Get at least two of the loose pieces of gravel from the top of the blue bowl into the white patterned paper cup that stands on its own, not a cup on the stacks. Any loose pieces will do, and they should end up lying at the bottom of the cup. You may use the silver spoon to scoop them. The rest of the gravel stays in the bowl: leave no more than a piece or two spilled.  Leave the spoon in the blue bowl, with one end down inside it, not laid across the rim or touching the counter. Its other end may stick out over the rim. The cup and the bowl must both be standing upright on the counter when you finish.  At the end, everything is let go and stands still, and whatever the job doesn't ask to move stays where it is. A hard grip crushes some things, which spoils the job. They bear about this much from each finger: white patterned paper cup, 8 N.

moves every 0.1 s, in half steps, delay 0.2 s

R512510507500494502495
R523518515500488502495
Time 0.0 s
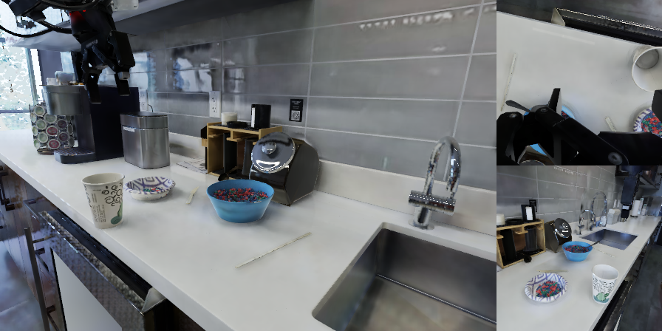C514 R434506383518598490414520547088e383437276

R544536527500478506488
R562548536502470506491
R562546534500472506493
R568550536500470506489
R569550540500468506488
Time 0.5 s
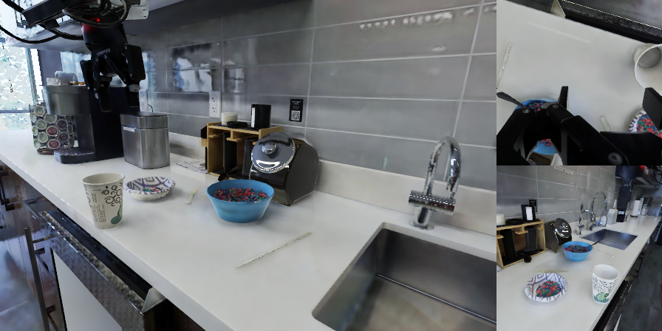C514 R438510386515598492410517539074e385436279

R571548542500466506492
R573550544500464506489
R575552548500462506489
R573546548502464504492
R577546551502464504489
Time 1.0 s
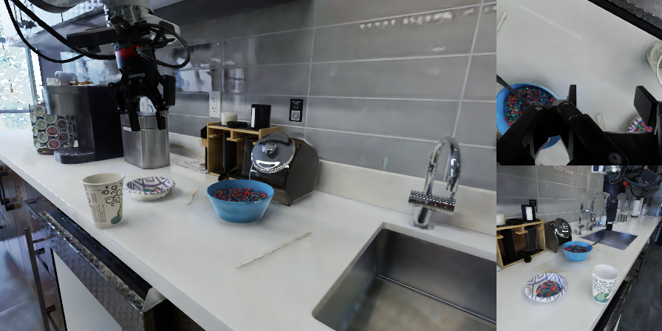C514 R449520391511599495403512522056e392434287

R579546553500464504489
R577544553500464506492
R577548555500464506489
R578552557500464508489
R572550558502464508492
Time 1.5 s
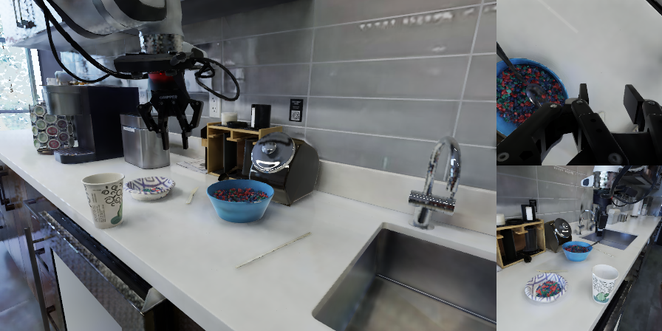C514 R461530397508600497400508500039e400433298

R565558556503464510490
R561564554505462510490
R553560549505466510493
R545560541504474508500
R536554534502480506500
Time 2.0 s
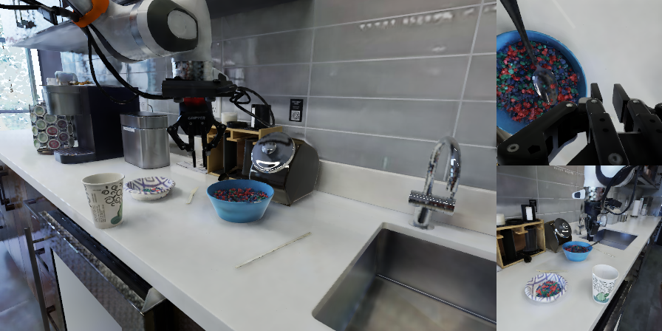C514 R472542404504600498402504478019e408434310

R530546530504486504500
R526538527504488504500
R523530523504492504500
R519518519504494504500
R517514517506496502500
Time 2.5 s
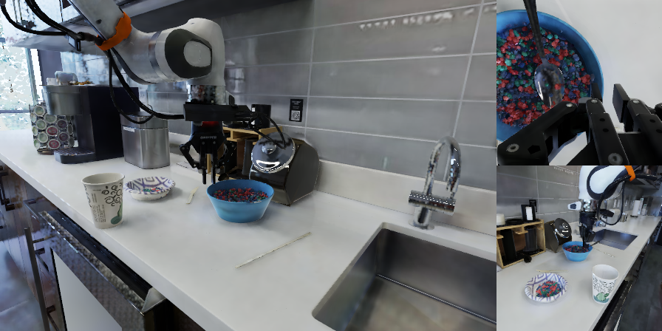C514 R476552407502600498406501467019e413437319

R515512517506496502500
R515512515506496502500
R513514513504496502500
R513516511504496502500
R513512511504496502500
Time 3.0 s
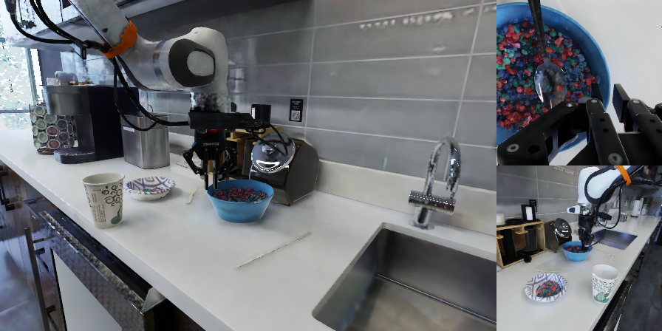C514 R477556408501600498406500465019e415438321

R513506511506496502500
R513502511506498502500
R511498511506500502500
R511496511
R511496511
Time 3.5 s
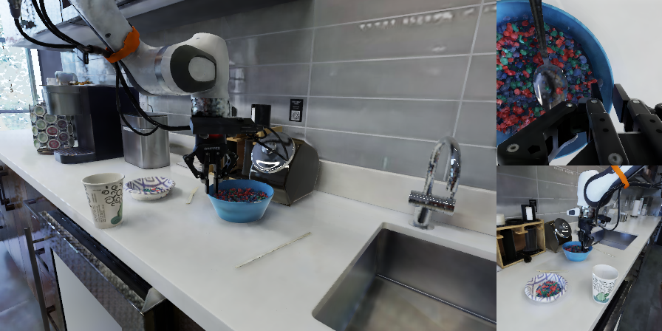C514 R477558408500600498407500463019e416439323

R511496511
R511496511
R511496511
R511496509
R508498508
R504500504
hold
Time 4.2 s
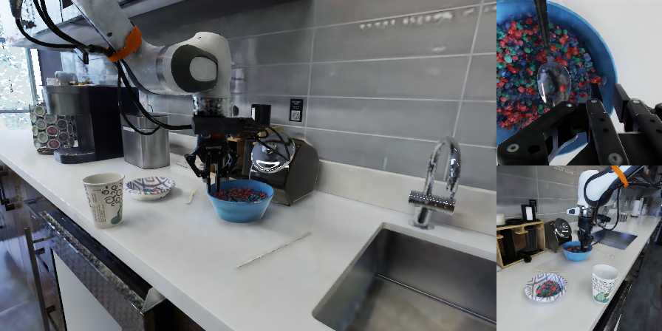C514 R478558409500600500407500463019e416439323

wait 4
R512502497
R526502492
R535512490
R539520490
R528530494
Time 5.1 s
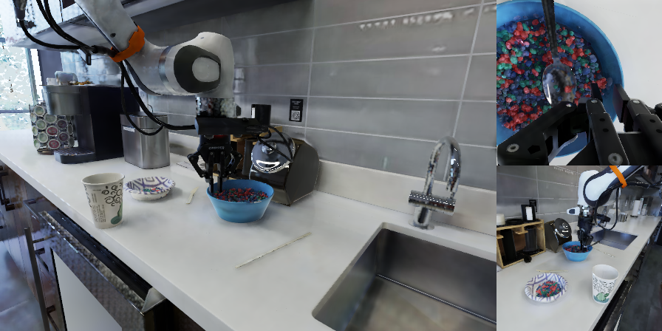C514 R480558409500600500407500463019e417439323

R516538499
R504534504
R500528504
R498520502
R498516502
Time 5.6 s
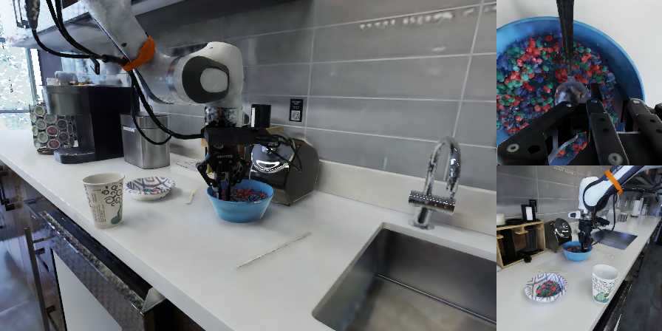C514 R485563408500600500407500463019e419441326

R498510502
R496506500
R496502500500502500481
R496500500500502500481
R496500500500502500484
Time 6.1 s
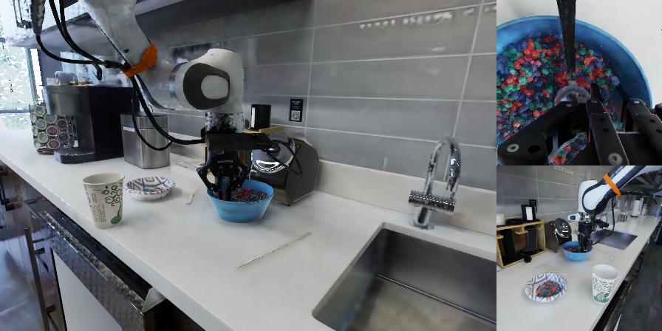C514 R485566408500600500407500463017e420442327

R496500500500502500491
R496502500500502500491
R496502500500502500491
R496488500
R496476500
R496456500
R496436500
R496430498
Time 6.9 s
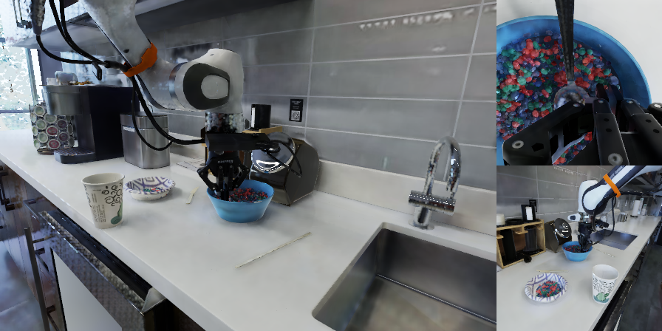C514 R485565408500600500407500463009e420441327

R492434492
R487454487
R487472485
R487484485
R487488485
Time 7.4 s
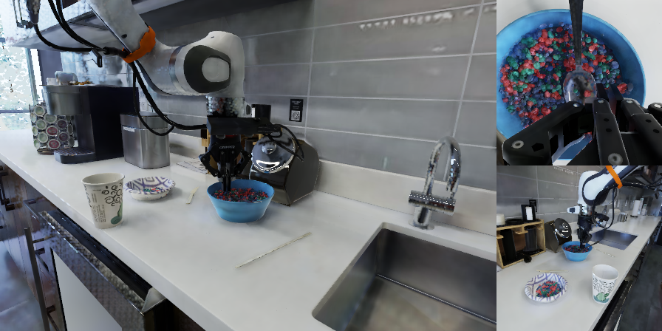C514 R486557410501600502407502463009e419440325

R489490485
R489490485
R489490485
R489490485
R489490485
R491488487
R493488490
R496492494
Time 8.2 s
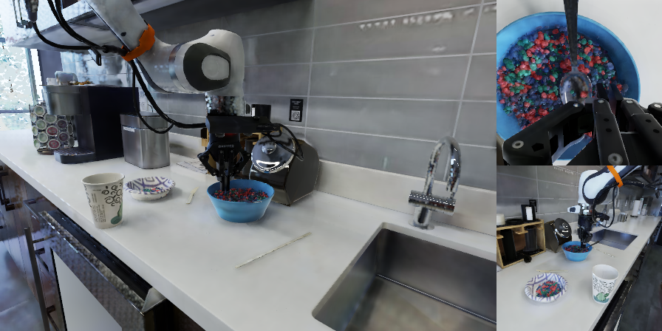C514 R485556409500600501407500464009e418440324

R498496496
R498500496
hold
hold
hold
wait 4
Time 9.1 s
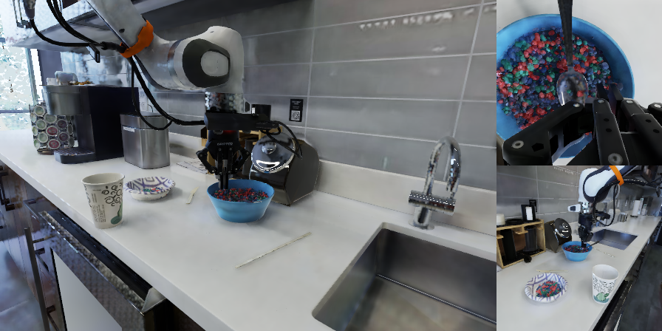C514 R485555408499600500407499464009e418439323

hold
hold
R490484497500504500491
R478468495500510500491
R449440491500522500491
